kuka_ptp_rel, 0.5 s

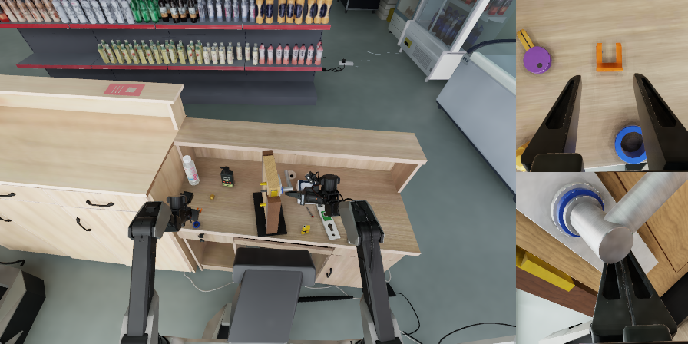R joints 9 141 -91 -30 62 7, 516 -110 207, 29 94 -19, 77 -35 -54, 0. L joints 2 143 -71 -33 -8 10, 522 321 50, 69 -13 -72, -19 -98 -1, 37. Camera -59 5 1013, 65 1 -76, 1 -100 0

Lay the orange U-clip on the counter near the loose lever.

L: PTP_REL {A1 -0.73, A2 5.20, A3 -5.04, A4 0.30, A5 0.61, A6 0.26}
L: GRIP(37.9)
